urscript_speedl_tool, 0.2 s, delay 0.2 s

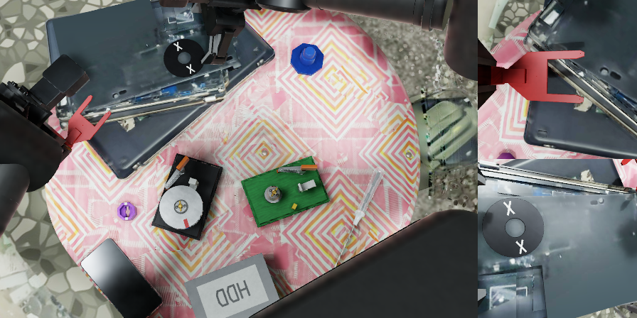R -70 810 406, -43 90 -8, -20 -1 98, 98. L -319 806 196, 2 100 4, 76 1 -65, 20. Camera 910, 0 98 21, 100 0 0

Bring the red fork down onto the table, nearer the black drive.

speedl(in_tool([0.000, 0.000, 0.000, 0.00, 0.00, 0.00]), a=5) # right
rq_move(20) # right
speedl(in_tool([-0.143, 0.088, 0.077, -0.02, -0.17, -0.89]), a=5) # left
rq_move(234) # left
